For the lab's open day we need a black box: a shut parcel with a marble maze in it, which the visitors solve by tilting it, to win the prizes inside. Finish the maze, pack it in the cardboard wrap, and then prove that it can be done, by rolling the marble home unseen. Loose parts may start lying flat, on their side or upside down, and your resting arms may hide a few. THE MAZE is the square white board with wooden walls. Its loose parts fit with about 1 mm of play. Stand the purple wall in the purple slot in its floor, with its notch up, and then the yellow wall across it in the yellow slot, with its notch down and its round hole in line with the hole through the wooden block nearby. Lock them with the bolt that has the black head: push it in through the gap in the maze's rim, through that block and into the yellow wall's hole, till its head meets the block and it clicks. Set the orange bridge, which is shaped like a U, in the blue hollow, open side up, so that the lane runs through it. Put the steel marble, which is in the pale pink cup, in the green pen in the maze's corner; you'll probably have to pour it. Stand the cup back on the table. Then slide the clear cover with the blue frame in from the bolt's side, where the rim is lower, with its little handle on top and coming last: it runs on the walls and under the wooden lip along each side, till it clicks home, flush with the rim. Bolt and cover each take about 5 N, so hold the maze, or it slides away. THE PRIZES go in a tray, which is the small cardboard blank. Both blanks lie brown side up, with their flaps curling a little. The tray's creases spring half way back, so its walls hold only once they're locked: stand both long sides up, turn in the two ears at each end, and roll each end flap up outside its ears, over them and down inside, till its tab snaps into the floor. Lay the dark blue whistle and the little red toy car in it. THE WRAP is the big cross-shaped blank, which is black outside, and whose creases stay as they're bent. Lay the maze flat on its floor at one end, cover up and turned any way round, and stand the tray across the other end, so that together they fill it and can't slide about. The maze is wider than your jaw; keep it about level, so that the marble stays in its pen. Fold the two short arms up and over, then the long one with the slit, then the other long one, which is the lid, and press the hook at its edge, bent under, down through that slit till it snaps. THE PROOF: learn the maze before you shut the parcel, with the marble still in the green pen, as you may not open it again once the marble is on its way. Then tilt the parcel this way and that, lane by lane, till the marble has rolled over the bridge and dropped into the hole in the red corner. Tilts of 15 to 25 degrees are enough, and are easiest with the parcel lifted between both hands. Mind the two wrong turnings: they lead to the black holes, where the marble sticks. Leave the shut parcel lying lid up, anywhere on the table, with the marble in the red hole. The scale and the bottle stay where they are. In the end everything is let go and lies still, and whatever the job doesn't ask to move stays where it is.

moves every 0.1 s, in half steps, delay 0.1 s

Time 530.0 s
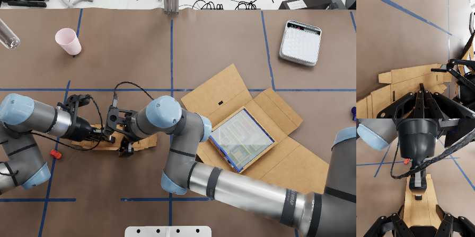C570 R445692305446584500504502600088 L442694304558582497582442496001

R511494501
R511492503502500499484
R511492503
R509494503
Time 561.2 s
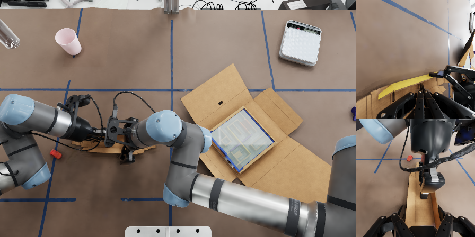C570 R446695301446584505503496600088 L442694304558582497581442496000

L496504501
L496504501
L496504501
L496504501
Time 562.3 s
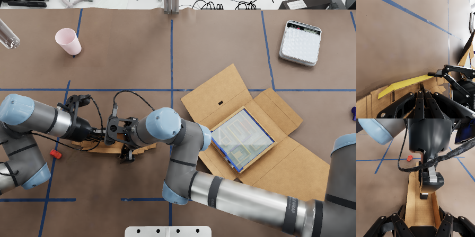C570 R445695302446584502503499600088 L442694304558582497581442496000

R501498516 L496504501
R502494520 L496504501
R503492518500502500468 L496504501
R506490513500502500468 L496504501
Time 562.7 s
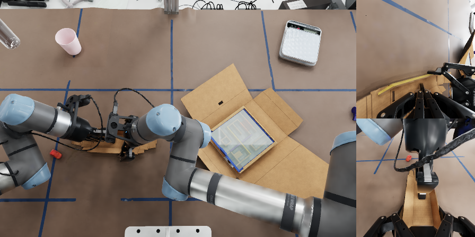C570 R445695303446584501503500600088 L442694304558582497581442496000

R507490510500502500468 L496504501
R509488510 L496504501
R513492507499500498483 L496504501
R513494502 L496504501
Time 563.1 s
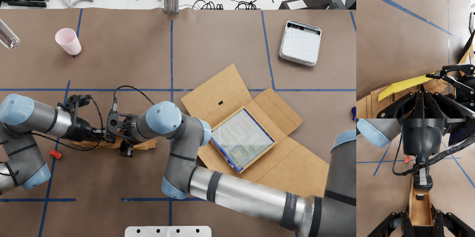C570 R445693304445584502504500600057 L442694304558582497581442496000

R511496501 L496504501
R509498501 L496504501
R507500502 L496504501
R507502502 L496504501
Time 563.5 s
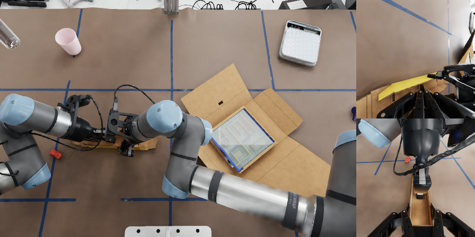C570 R446693304446584501503501600056 L442694304558582497581442496000

R507502502 L496504501
R505502503 L496504501
R505502503 L496504501
R503502503 L496504501
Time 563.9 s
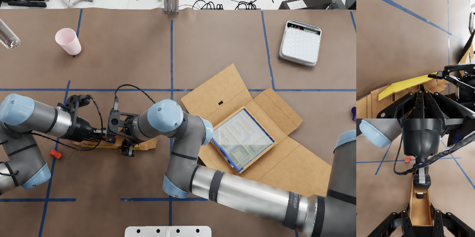C570 R447693304446584501503501600056 L442694304558582497581442496000

L496504501
L496504501
L496504501
L496504501
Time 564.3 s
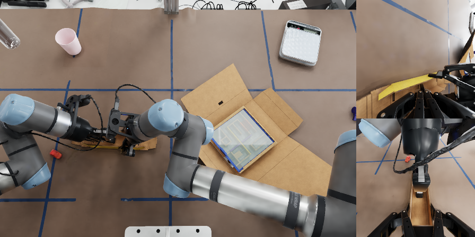C570 R447693304446584501503501600056 L442694304558582497581442496000

L496504501
L496504501
L496504501
L496504501
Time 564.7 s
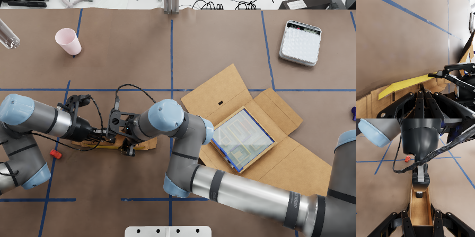C570 R447693304446584501503501600056 L442694304558582497581442496000

L490494501
L484484501
L477474501
L471464503
L474456504
L474454504
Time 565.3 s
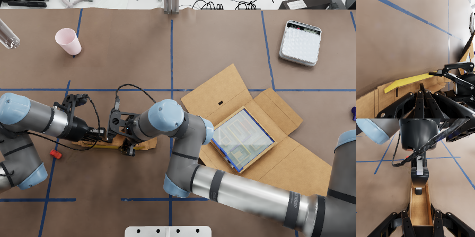C570 R447693305446584501503501600056 L440693304557582497582443496001

L478462503
L473468506501498502500
L468474510
L462476512
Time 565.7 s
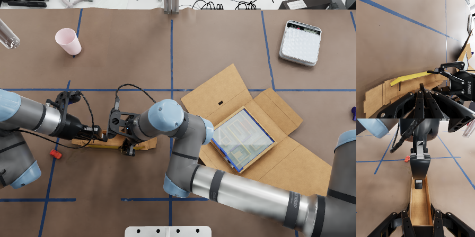C570 R447693305446584501503501600056 L436688304557582497582443496001

L458478513501500504500
L456478514
L456478514501500504500
L456478514
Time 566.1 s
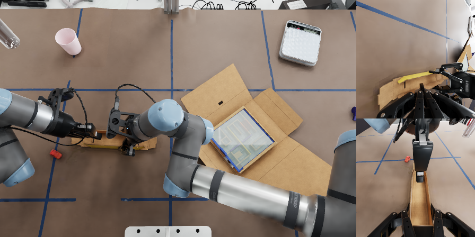C570 R447693305446584501503501600056 L432686305556583497583444497001

L458484519502500508500
L460490525501500510500
L461496531502500514500
L463498535501500516500
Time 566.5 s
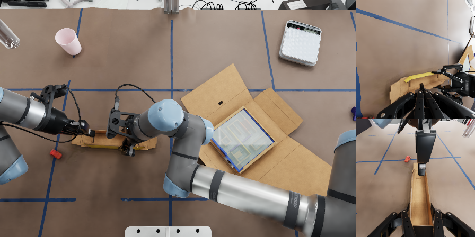C570 R447693305446584501503501600056 L427684307553585497585447496001

L463500537501500516500
L463500537501500516500
L466500538501500516500
L472500532502500512500
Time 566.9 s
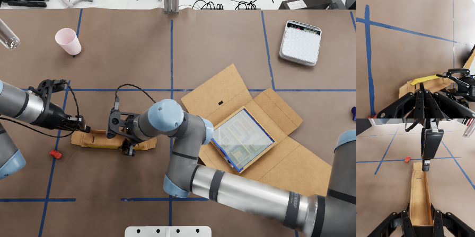C570 R447693305446584501503501600056 L422685311547588498588453496001

L480510525501500510500
L487520519502500506500
L492532515
L494540514
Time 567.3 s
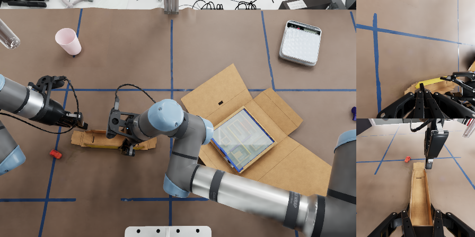C570 R447693305446584501503501600056 L419686314543590498590457496001

L497538511
L499528496
L498518482
L499508477
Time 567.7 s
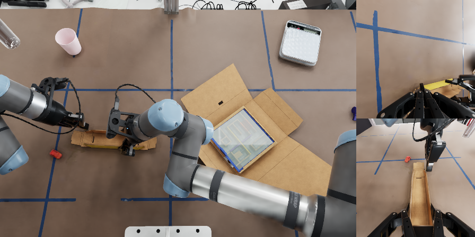C570 R447693305446584501503501600056 L418690315542591498590458496001

L498504467
L501500462
L501498464
L501486468
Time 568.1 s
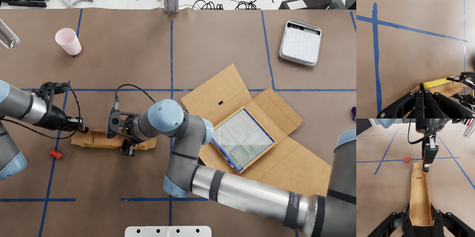C570 R447693304446584501503501600056 L418692312542591498591458496001

L501474475
L501464477
L500458479
L500458481
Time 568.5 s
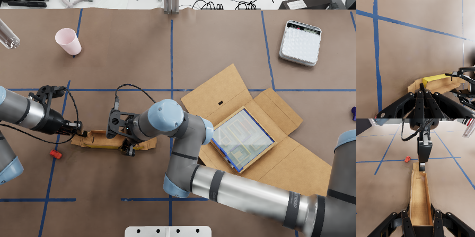C570 R447693304446584501503501600056 L418690308542591498590457496001

L501468475
L501478468
L498486461
L499492456
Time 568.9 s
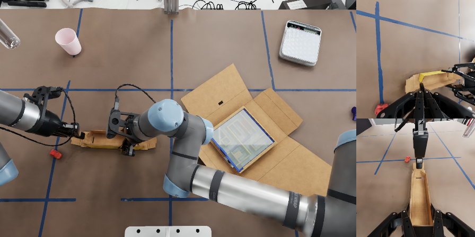C570 R447693304446584501503501600056 L418686305542591498590457496001

L498496453
L500498452
L500498458
L500508466
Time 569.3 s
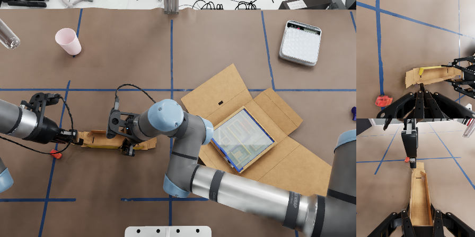C570 R447693304446584501503501600056 L418685300542591498591458496001

L501520475
L500530481
L501538483
L500536487
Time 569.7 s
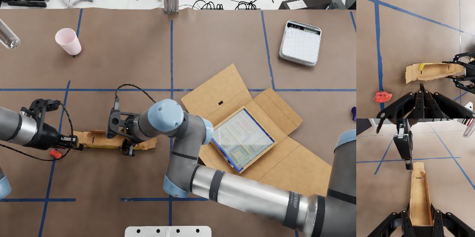C570 R447693304446584501503501600056 L418687296542591498590457496001

L501526502
L502516518
L501508525
L502502535
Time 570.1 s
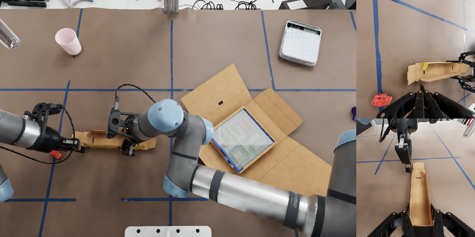C570 R447693304446584501503501600056 L418691295542591498590458496001

L502498541
L504498539
L499486532
L493474523
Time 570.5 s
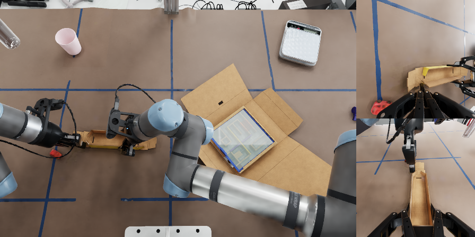C570 R447693304446584501503501600056 L418692299542591498590457496001

L488464516
L486456510
L486454509
L478462509501500504534
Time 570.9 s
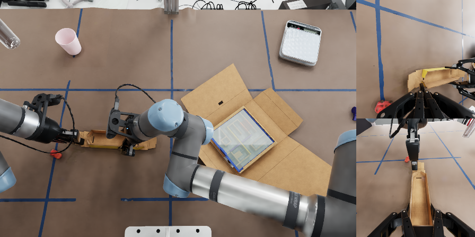C570 R447693304446584501503501600056 L417689301542591498590458496001

L469470509500500506534
L462476512500500508534
L457482511500500508534
L457486511500500508521
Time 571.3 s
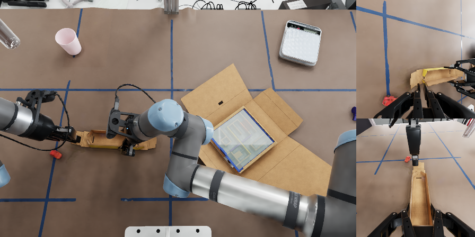C570 R447693304446584501503501600056 L413685302540591498591460496021

L465488509500500506507
L468492510500500506500
L469496509500500506500
L471498509502500506500
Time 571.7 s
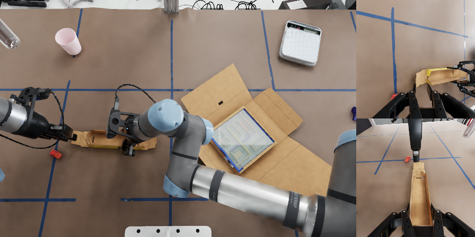C570 R447693304446584501503501600056 L409684303537593498593463496035

L473500508502500506500
L475500508502500506500
L475502508502500506500
L477500507
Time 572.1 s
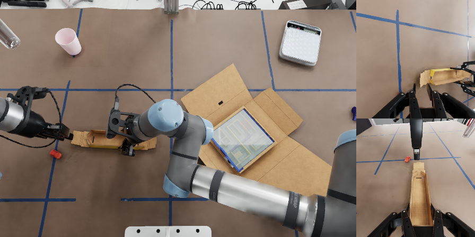C570 R447693304446584501503501600056 L406684304535594498594465496035

L480500508502500506500
L481500508
L485500507
L485500507
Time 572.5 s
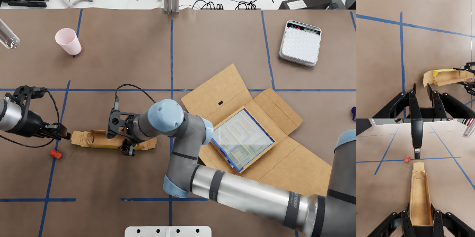C570 R447693304446584501503501600056 L403685305533594498594467496035

L487500506501500502500
L489498505
L489500505501500504500
L489500504
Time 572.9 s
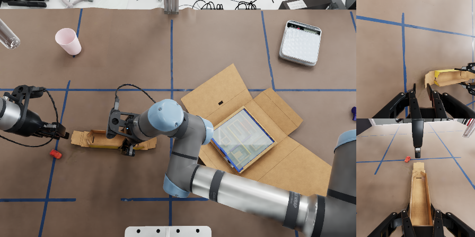C570 R447693304446584501503501600056 L402685305532595499595468496035

L489500504
L491498505
L491498505
L491498505501500502500
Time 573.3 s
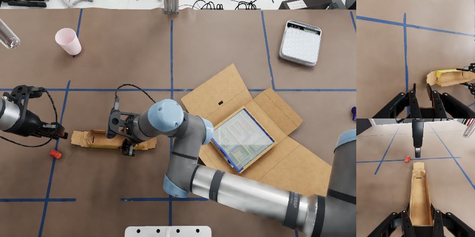C570 R447693304446584501503501600056 L400685305531595499595469496035

L491498505
L491498505
L491498505
L491498505501500502500
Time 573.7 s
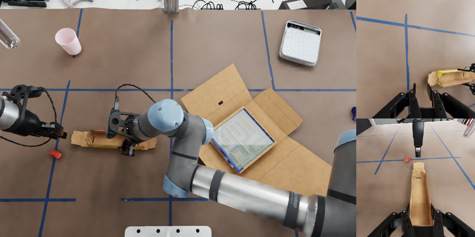C570 R447693304446584501503501600056 L399685305530595499595470496035

L493498504
L494498502
L497498503
hold
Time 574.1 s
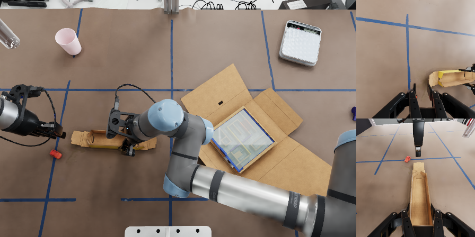C570 R447693304446584501503501600056 L399686306529596499595471496035

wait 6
L502512499
L504524499
L508536498
L510544497
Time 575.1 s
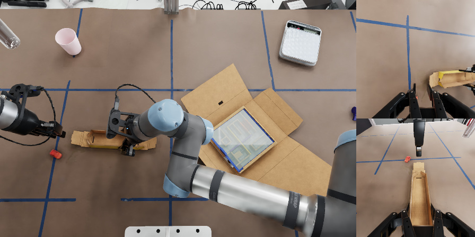C570 R447693304446584501503501600056 L398686306529596499596471496035

L510548497
L522538495498500488500
L532528496498500473500
L530516495498500473500
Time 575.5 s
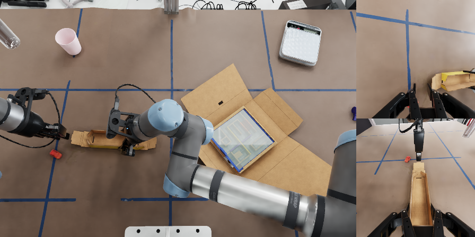C570 R447693304446584501503501600056 L400691306531595499595469496035

L534504496498500467500
L538492494497502463500
L538486494498502461500
L541482496498500461500
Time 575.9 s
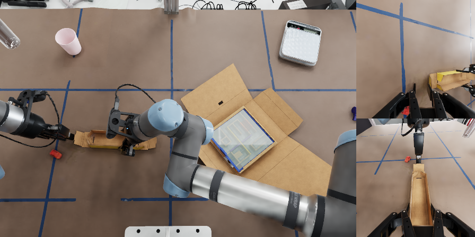C570 R447693304446584501503501600056 L404692306543590499590457496035

L542480495497500463500
L542480495498500465500
L545484497498500473500
L545486497498500482500
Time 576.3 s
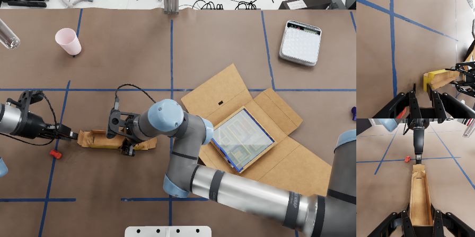C570 R447693304446584501503501600056 L409690306557582498582443496035

L541492498499500490500
L542500495
L542506495
L534508496
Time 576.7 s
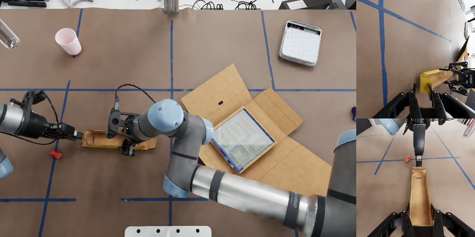C570 R447693304446584501503501600056 L414688305561579498579439497035

L530506497500500500492
L528502496500500500492
L529500497500500500492
L532498496
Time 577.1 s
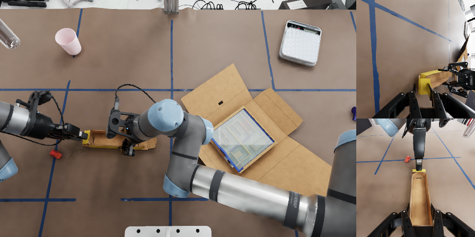C570 R447693304446584501503501600056 L418689305562579498579438497032

L532498496
L532500496
L526500496
L520502496498502515500
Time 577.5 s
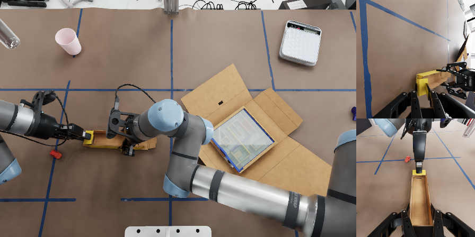C570 R447693304446584501503501600056 L421689305562579498579438497027

L516504497501502529500
L511504496501502544500
L507504496501500552500
L505504494501500558500
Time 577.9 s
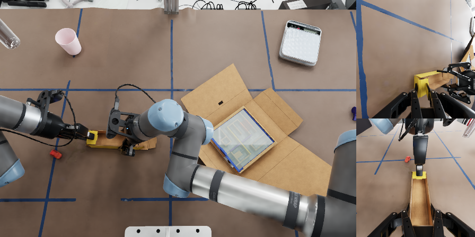C570 R447693304446584501503501600056 L423689305553584498584446496027

L503504495502500560500
L501508496501500556500
L501510496501502550500
L501512496500502542500
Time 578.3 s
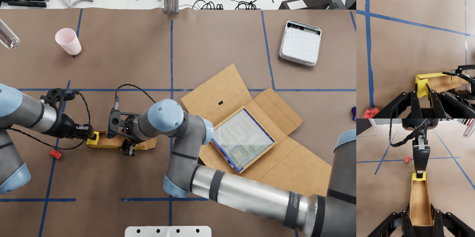C570 R447693304446584501503501600056 L424690305532595499595468496027

L501512496500502534500
L503512495501500529500
L503510495501500525500
L503510495501500523500
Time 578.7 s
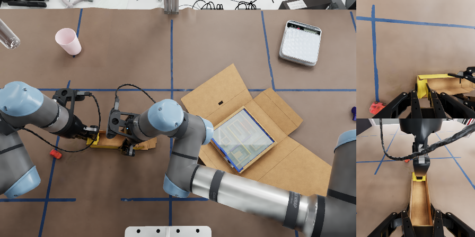C570 R447693304446584501503501600056 L424691305517599499599483496027

L503510497500500521500
L503510497500500519500
L503508497502500518500
L503508497501500516500
